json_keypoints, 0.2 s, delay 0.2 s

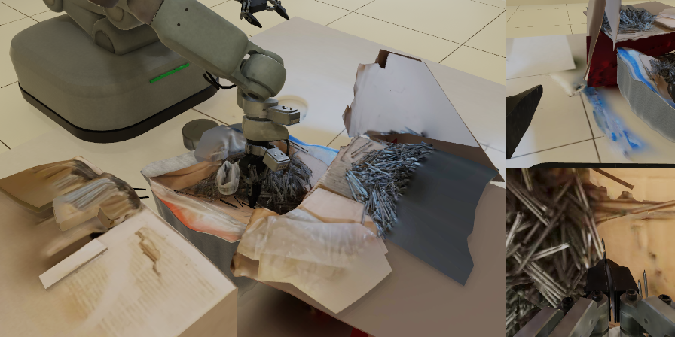R 598 -237 180, 18 -33 -93, -4 -94 33, 3. L 298 197 395, 95 -18 -26, -18 -98 2, 101. Camera 1104 -808 927, -51 57 -64, 75 67 1
{"right": {"points": [575.9, -197.8, 291.2, 598.2, -226.3, 176.2, 597.4, -248.0, 183.7]}, "left": {"points": [183.9, 218.3, 425.9, 287.1, 137.4, 396.3, 308.6, 256.8, 393.7]}}

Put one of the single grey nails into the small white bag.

{"right": {"points": [575.9, -203.2, 323.5, 598.9, -229.2, 208.2, 596.4, -248.3, 213.7]}}
